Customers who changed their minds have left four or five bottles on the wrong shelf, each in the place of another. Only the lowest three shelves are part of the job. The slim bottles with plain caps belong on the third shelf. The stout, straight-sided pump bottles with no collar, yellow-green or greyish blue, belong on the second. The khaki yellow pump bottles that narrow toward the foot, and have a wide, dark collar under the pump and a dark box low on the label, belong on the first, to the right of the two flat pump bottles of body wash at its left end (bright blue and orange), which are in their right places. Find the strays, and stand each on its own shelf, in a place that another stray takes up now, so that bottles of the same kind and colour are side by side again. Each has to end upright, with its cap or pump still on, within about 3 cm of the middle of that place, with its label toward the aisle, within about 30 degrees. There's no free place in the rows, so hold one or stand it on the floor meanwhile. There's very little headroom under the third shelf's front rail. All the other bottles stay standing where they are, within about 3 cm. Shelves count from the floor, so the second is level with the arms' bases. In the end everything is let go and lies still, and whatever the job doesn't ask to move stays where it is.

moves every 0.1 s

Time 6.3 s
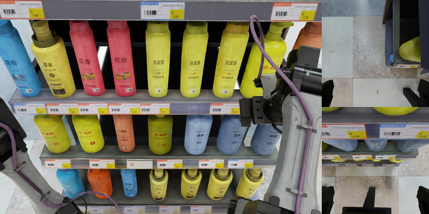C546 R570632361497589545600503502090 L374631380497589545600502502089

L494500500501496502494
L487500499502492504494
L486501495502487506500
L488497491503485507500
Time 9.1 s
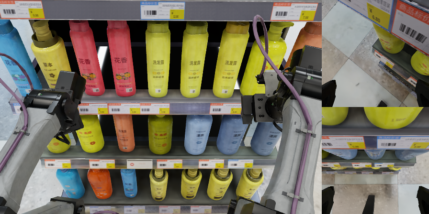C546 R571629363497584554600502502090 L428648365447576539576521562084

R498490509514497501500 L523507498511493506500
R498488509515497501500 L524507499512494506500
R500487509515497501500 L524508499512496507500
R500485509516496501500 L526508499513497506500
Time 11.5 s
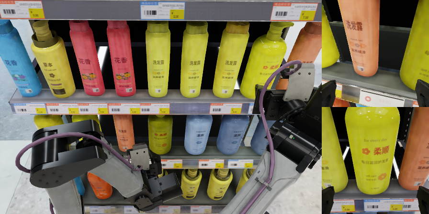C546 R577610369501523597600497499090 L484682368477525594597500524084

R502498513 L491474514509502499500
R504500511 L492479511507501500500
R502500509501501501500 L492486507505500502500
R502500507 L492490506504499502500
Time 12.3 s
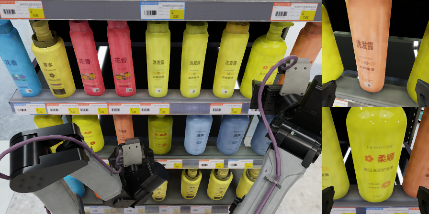C546 R577610373500522597600498501090 L479678371478519596598500522084

R501501505 L491497502
R502501504 L494497502
R501499503 L497496501
R501498502 L497496501
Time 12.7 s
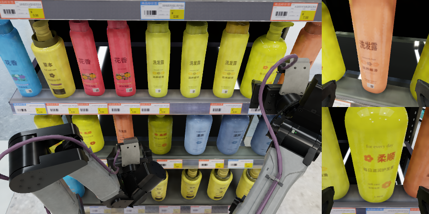C546 R577610374499523597600499501090 L478678371478519596598501522084

R501498502 L497497501
R501498502 L497497501
R501499502 L497497501
L497498500
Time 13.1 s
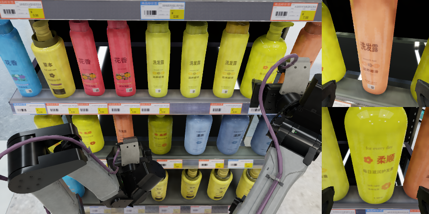C546 R577610374499522597600499501090 L478678371478519596597500523084

L498498500
hold
hold
hold
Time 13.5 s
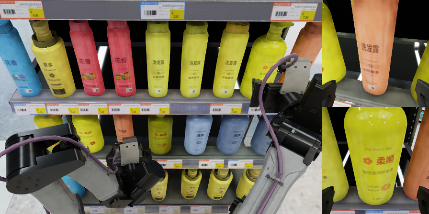C546 R577610375499522598600499501090 L478678371478519596597500523084

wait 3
L503497502501502499500
L507493505501504497500
L506496507501506498500
L506500509500507499500
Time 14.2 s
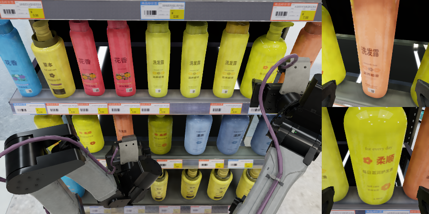C546 R577610375499522598600499501090 L477677373479518596598500522084

R504491505502503498500 L506502511500510499500
R509483510505505497500 L508502513501512498500
R508482519505504497500 L510501516502515497500
R506482526505503498500 L513499519502517497500
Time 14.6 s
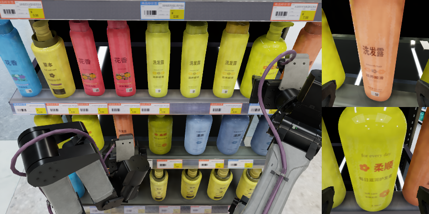C546 R578610379500522598600499500090 L475680376484520597599503516084

R503483530505502498500 L513502523501518498500
R503482530505502498500 L512504525500519499500
R504481529505503498500 L512502530501518499500
R503480526505503498500 L513497532503517498500
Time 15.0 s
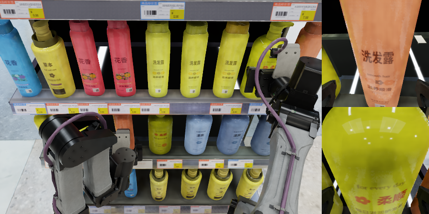C546 R577611390498524597600500502090 L472684384492523597600506507084

R503480518506502498500 L518492526504515496500
R503482515505502498500 L518492523502514497500
R502483513505502498500 L514496518500512499500
R500481510505501498500 L509499514499509500500
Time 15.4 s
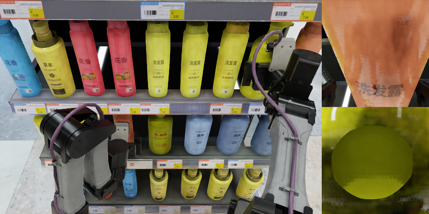C546 R577612396498525597600500502090 L472683391498523597600505501084

R501484505504501498500 L510494509500507499500
R502485501504501498500 L512489505502507498500
R501486500504501498500 L511485505503505496500
R500488500503500499500 L508486505504504496500
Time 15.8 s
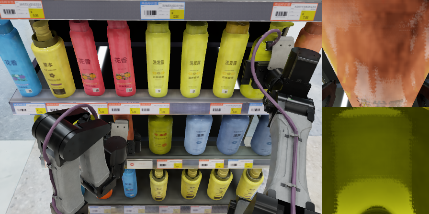C546 R577612397499525597600500501090 L472681392501523597600504498084

R500489500503500499500 L507488504503503497500
R500491500 L507488504503503497500
R500492500 L507486504504503496500
R500492500 L507488504503503497500
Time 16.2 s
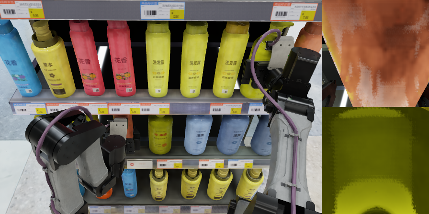C546 R577611397499524597600500501090 L472679392501521598600503498084

R500492500 L507493503502503498500
R500493500 L507494503502504498500
R500494500 L508495503501504498500
R499494500 L508495503501504498500
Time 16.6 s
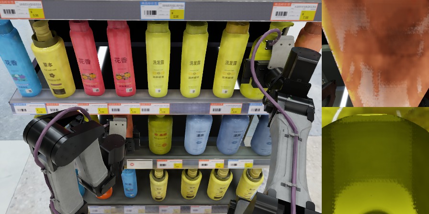C546 R577611397499523597600500501090 L472678392501520598600503498084

R499495499 L508495503502504498500
R500496499 L507495503502503498500
R501497499 L505496503
R501497499 L503497502
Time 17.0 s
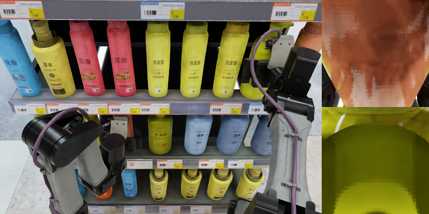C546 R577610398499523597600500502090 L473677393504520598600501495084

R500497499 L501498501
R500497499
R500497499
R500497499
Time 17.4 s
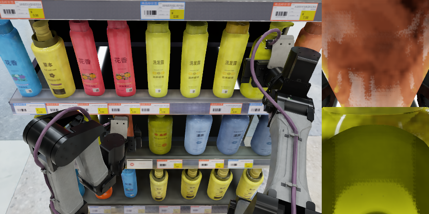C546 R577610398499523597600500501090 L474677393505519598600501495084

R500498499
R500498499
hold
hold
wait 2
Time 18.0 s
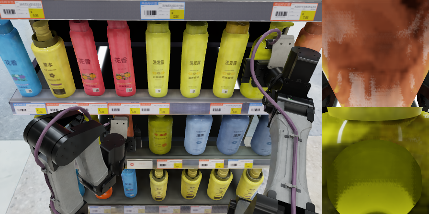C546 R577610397499522597600499501090 L473677393505519598600501495084

L500500500499500500460
L500501500499500500460
L500501500499500500460
L500501500499500500460
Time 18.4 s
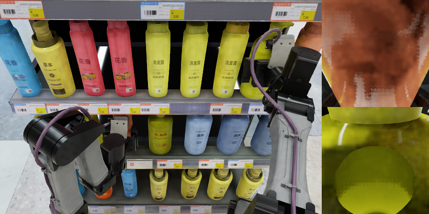C546 R577610397499522598600499501090 L474677393505519598600501495059

L500501500499500500460
L500501500499500500460
hold
hold
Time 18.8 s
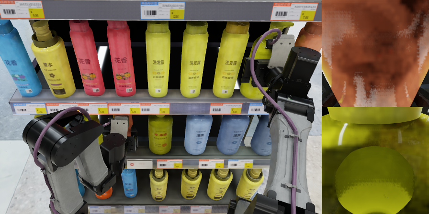C546 R577610397499522598600499501090 L474677393505519598600501495059

L500495501502500499490
L501489502505500498490
L501490502505500498490
L501490502505500497490
L501490501505500497490
L501490501505500497490
L501490501505500497490
L501490501505500497490
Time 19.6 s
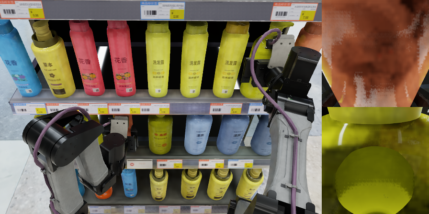C546 R577610397499522598600499501090 L474677393505519598600501495059

L501490501504500498490
L501490501504500498490
R500500500499500500460 L501490501504500498490
R500500500499500500460 L501490501504500498490
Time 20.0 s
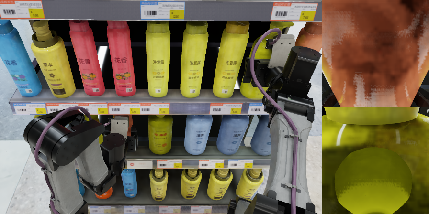C546 R577610397499522598600499501083 L474677393505519598600501495059

R500500500499500500460 L501491501504500498490
R500500500499500500460 L501491501504500498490
R500500500499499500460 L501491501504500498490
L494494496502496498490
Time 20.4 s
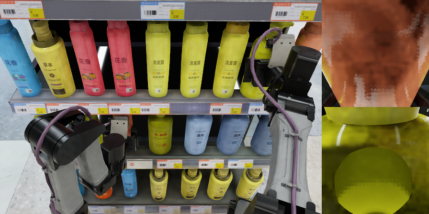C546 R577610397499523597600499501082 L474677393505518598600501495059

L488498491501491498490
R498485499506499498490 L484501486500487499490
R498471499512499496490 L482503483499484499490
R498471499512499496490 L481506476497482501490
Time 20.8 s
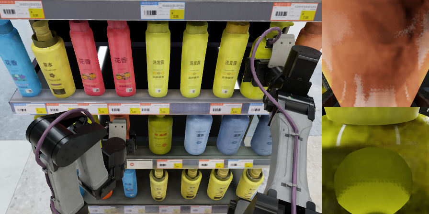C546 R577610398499523597600500501082 L471677389497517598600501503059

R498472499512499496490 L480509471496480502490
R498472499512499496490 L480512466495480504490
R498472499512499496490 L480513464496480505490
R498472499512499496490 L483508468497480505490
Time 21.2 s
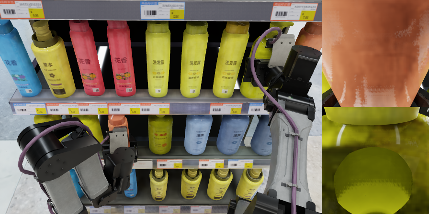C546 R577610398499523597600500501082 L471677380486517598599500514059

R498472499512499496490 L486503473499481504490
R498472499512499496490 L485501477500482505490
R498472499511499496490 L484500480501483506490
R498473499511499496490 L482498482502484507490
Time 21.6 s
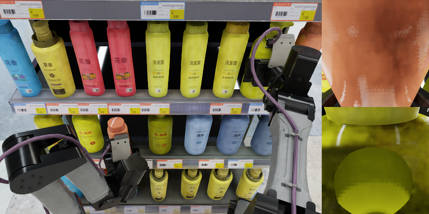C546 R577610397499523597600499501082 L472677374478518596597498522059

R498473499511499496490 L481495484502485508490
R496480494509498496490 L481492486503487509490
R494487490506496497490 L482489486503488509490
R493490484505496497490 L482489487504489510490
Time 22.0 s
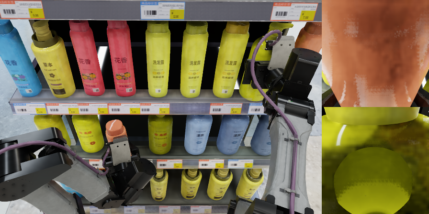C546 R576610395497522598600500503082 L472676371474518595596496527059

R494492481504496497490 L482487487504490511490
R494493475503496497490 L481488488503491513490
R494494470503496497490 L481487488502492515490
R492496466502495497490 L482484489503493515490
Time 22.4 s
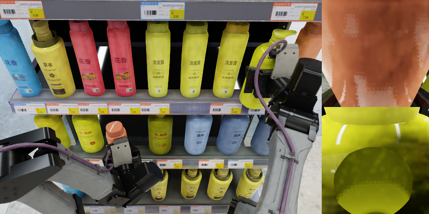C546 R575610386495521598600500505082 L472676369472520594596496529059

R490498464501494496490 L483481489504494515490
R489492463502493495490 L483479489505494516490
R488486463503492494490 L485477490506494516490
R489486476503492494490 L484478492506495517490
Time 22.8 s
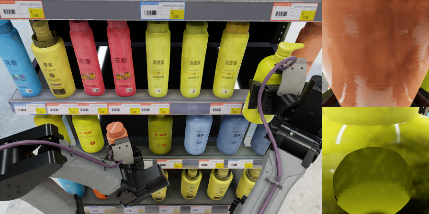C546 R574610373496522598600501504082 L473675367470523593595495532059

R493483480503495495490 L481481491507496518490
R497479481503498495490 L479481490507497519490
R498477482504500494490 L484480491506499525490
R495476485504501493490 L489476492505501528490
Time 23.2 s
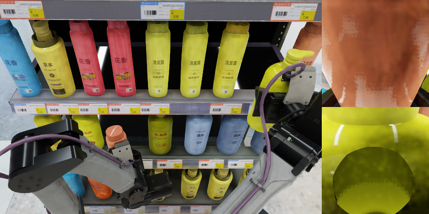C546 R576609366501522597600501499082 L472677365466524591593497536059

R485482494503498493490 L490462495505503528490
R481487499502497495490 L491450496505504527490
R478487503504496495490 L491436498504506526490
R481485505505498496490 L493428498503507526490
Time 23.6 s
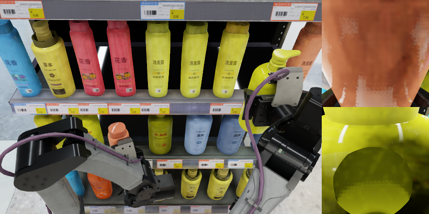C546 R566607364495521598600497506082 L474671365465524591593499536059

R485487507506499497490 L493424498503508525490
R487489509507500498490 L492426497502508528490
R495489511508502499490 L489437497502507529490
R496487512509503499490 L487438496502506528490
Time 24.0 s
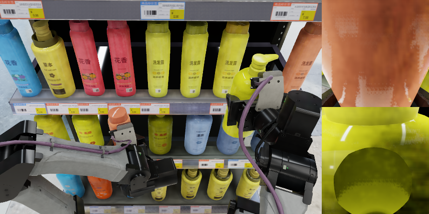C546 R557612363484523596599500516082 L477655365470524592595498531059

R496481513512503500490 L486437496502506527490
R493476513514502500490 L487435495503506524490
R490475513515501502490 L485433495503507522490
R490474514516502503490 L483434494503507521490
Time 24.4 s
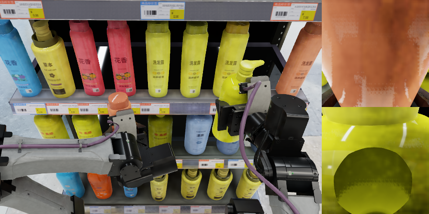C546 R550617364477525594597502523082 L478641364476525594597499525059

R489473515516502504490 L482436494503506521490
R487473515516503506490 L482437494503506519490
R486473516516504508490 L481439494503506519490
R486471516517505510490 L479443493503506518490
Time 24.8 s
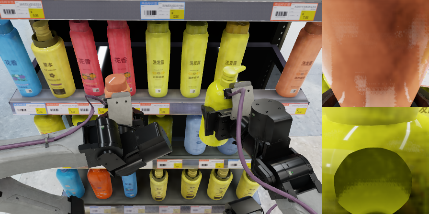C546 R541622365469527591595504531082 L478626363484525596599500516059

R483472515516507511490 L479442493504506516490
R481473515515508513490 L479442493504506515490
R480472515515508514490 L480447493504505514490
R479476516513510515490 L480449493504505512490
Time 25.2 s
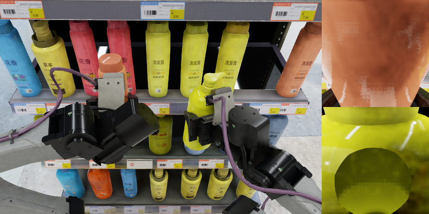C546 R531627366463526589593506537082 L477610362493524597600500507059

R478478515512512515490 L480451494504505511490
R474480513511512515490 L480452494503506510490
R473482512511512516490 L480454494503506508490
R476484511511514516490 L481457494503505507490
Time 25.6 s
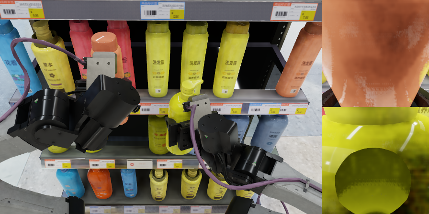C546 R518634366462526589592506538082 L476597361502522598600500498059

R476487510510515515490 L482461494503505506490
R486480510510515515490 L484472495503503507490
R486481510510515515490 L486476495502504506490
R485485509510516514490 L487478495502505506490
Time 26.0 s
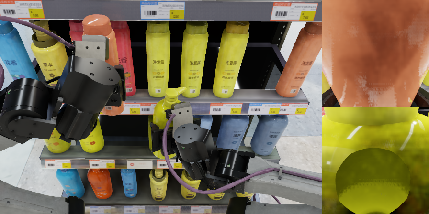C546 R509639366464524590593507535082 L475588360509520598600500491059

R480493507509517512490 L488475495501506504490
R484493506508514511490 L487479496501504503490
R486496506508515510490 L487482496501503503490
R487498507508517510490 L488486497501502503490
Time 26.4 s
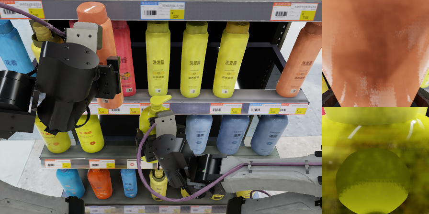C546 R499645366467522592594506533082 L475582359516519597599498484059

R483502506509518509490 L488487497501502503490
R489498504508515509490 L487489498
R490498504508515509490 L488493498
R491498505509517509490 L488496499500498503490
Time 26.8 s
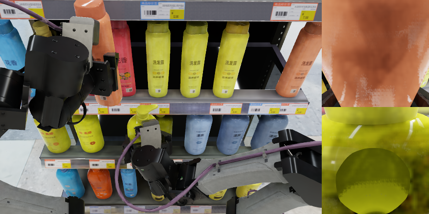C546 R491652366470520593596504529082 L474579358519518596598498481059

R489504506509519507490 L488497499500498502490
R484511504509517504490 L487497499500498502490
R481508504509517505490 L487498499500497503490
R486498505510517508490 L488499499500497503490
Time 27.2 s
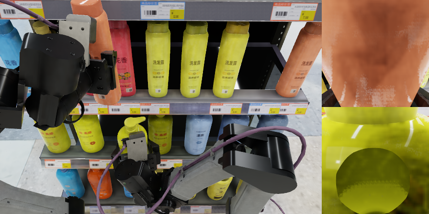C546 R483664366476519595597499525082 L473578358519518596598497481059

R487496504509515508490 L491501499500497503490
R492496504509514506490 L493503500500498503490
R494499504508513504490 L496503500
R496502503507512502490 L497501500
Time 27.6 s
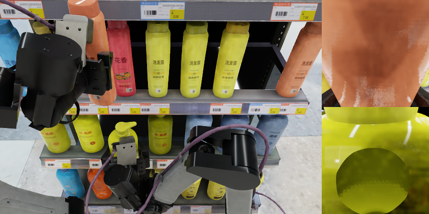C546 R477667366478514596597502522082 L471578358518519597598500482059

R499501502506511501490
R500499501505510501490
R502497501504510501490
R502497501504510500490
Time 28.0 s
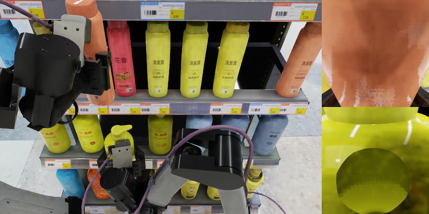C546 R474670366478513597597502522082 L471578358517519597599500483059

R503499501504510499490
R503502501504509499490 L502501501
R504503501504509498490 L502501500
R505501501504509498490 L502501500
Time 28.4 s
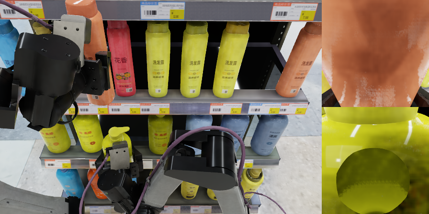C546 R472672366478513597597501522082 L471578358517519597599500483059

R506497501504509499490
R507494501504509500490
R508493501504509500490 L502501500
R508494501503509500490
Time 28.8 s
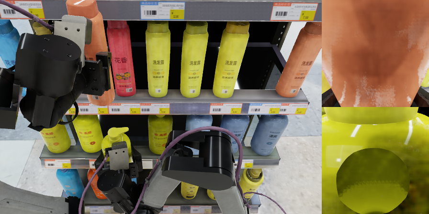C546 R472672366478513597597501522082 L471578358517519597599501483059

R508495501503509500490
R509496501503509500490
R510498501502508499490
R510500502502507498490
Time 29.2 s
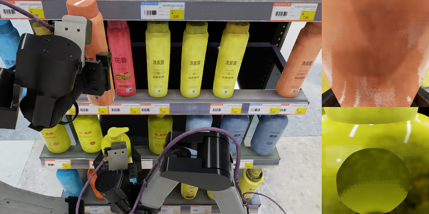C546 R472671366482511598598501518082 L471579358517519597599501483059

R508500502501505498490
R505500501501503499490
hold
hold
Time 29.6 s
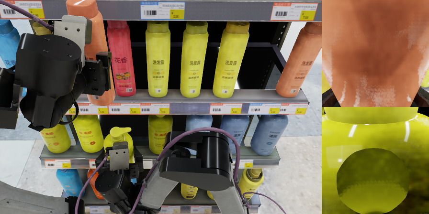C546 R474670366486509599599500514082 L471578358517519597599500483059

hold
R499502500
R499502500
R496503506500498501490
R493504512
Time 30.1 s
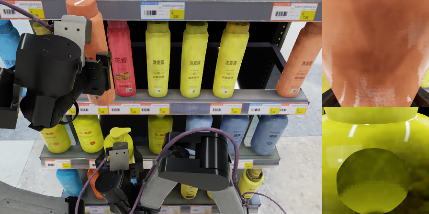C546 R474671367486509599599500514082 L471578358516519597599500483059

R492507516500498502490
R493509519499499502490
R495510517
R495511514
